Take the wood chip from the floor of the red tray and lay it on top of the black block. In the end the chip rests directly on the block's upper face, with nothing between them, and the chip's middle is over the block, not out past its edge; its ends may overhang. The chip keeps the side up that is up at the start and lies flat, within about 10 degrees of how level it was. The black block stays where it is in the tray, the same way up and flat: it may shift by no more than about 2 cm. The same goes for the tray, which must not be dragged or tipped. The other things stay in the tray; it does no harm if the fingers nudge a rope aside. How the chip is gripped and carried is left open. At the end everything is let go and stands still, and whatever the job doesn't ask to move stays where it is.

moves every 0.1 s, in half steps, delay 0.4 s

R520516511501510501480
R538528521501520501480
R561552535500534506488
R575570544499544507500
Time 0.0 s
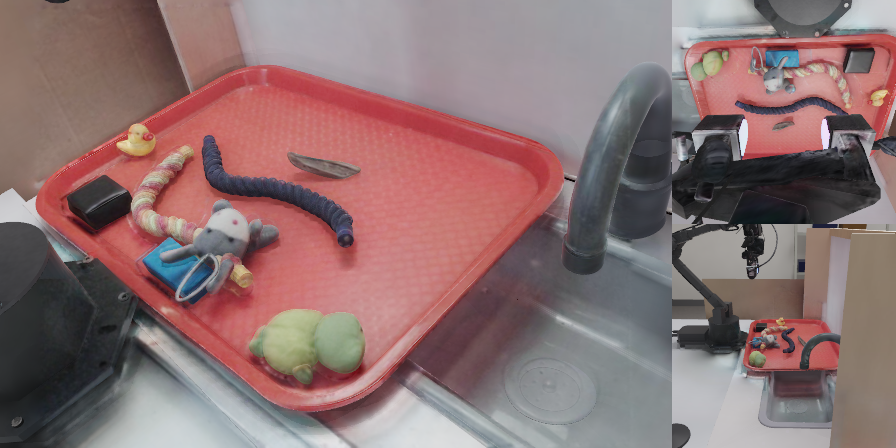C540 R455519331510599502429506570056

R579580545499546510500
R578582544499546510500
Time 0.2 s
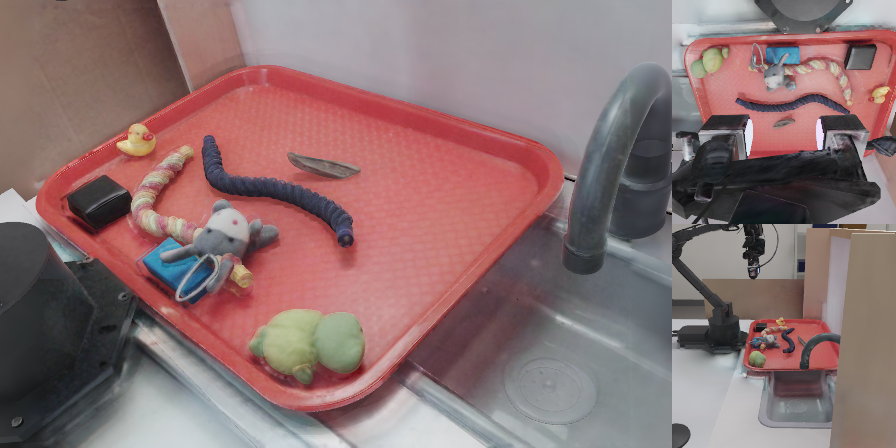C540 R460522334511599502435506576038

R575586541499546510500
R572590541499544510500
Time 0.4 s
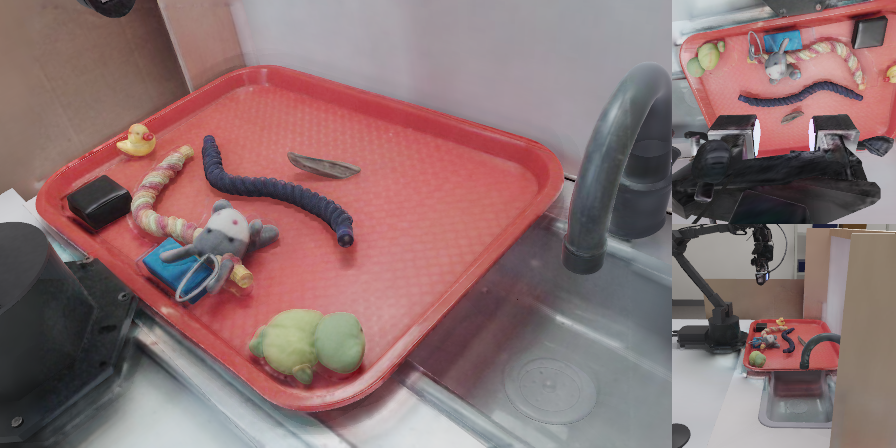C540 R466527338510599501445504583037

R569592538500546508500
R566596535500546508500
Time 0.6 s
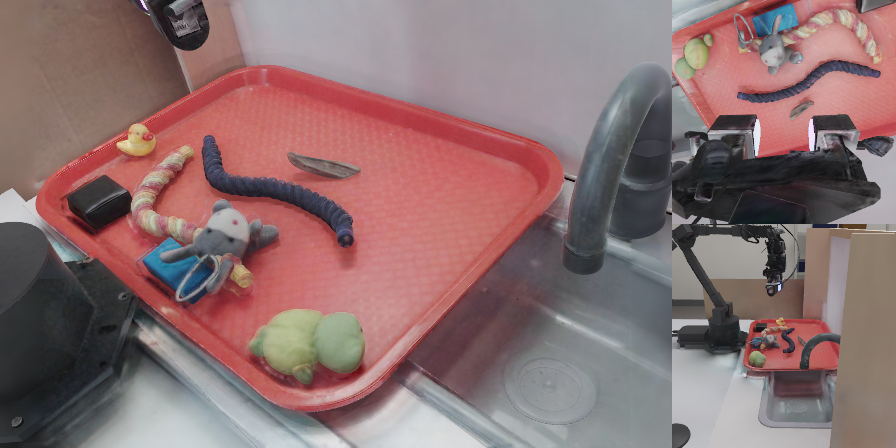C540 R475537343507600500463503593037

R555586530501540507500
R542580525501534504500
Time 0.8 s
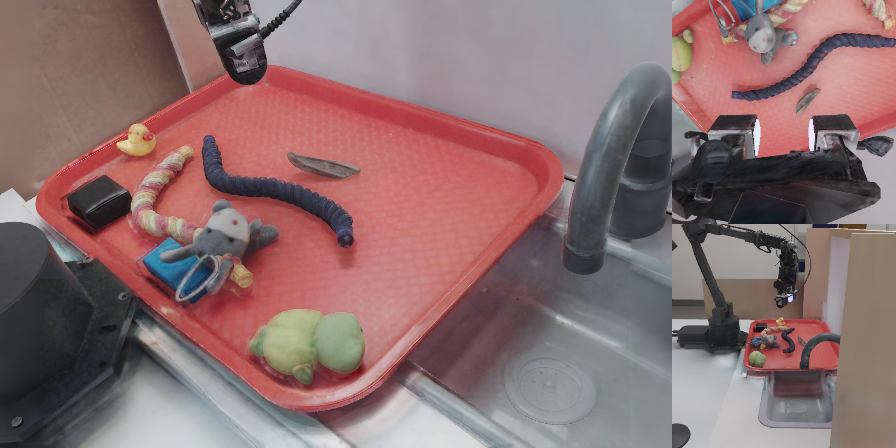C540 R480545346504600498474503597037

R530556516501526501500
R520540511501518501500
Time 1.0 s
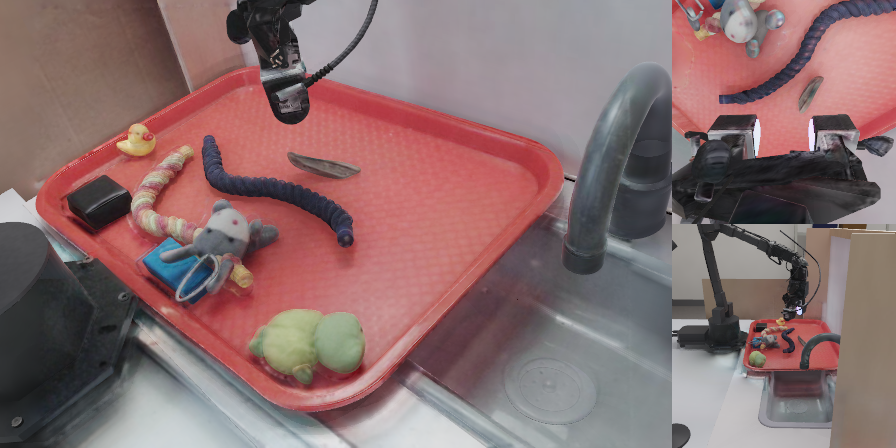C540 R487556351500600497493503600037

R513518507501510501500
R508504503
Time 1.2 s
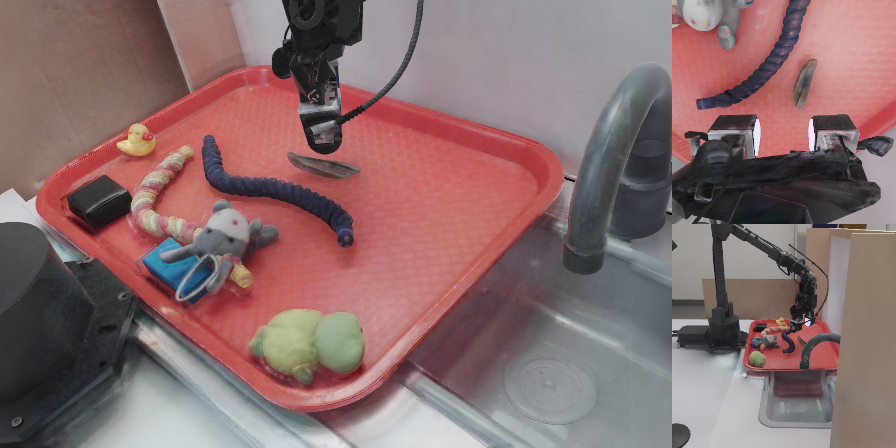C540 R490562352499600497502503600037

R506498503
R508496503
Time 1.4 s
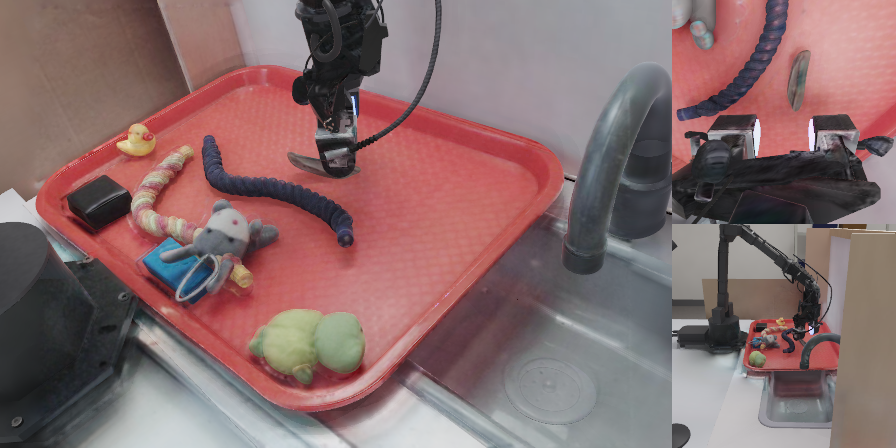C540 R491567353498600497508503600037

R507496501
R507496501
